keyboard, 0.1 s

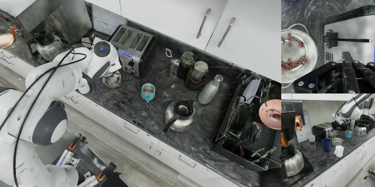R -161 866 674, -1 85 52, 38 -48 79, 0. Camera 1021, 0 89 45, 100 0 0

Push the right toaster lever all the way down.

> d16 r9 s7
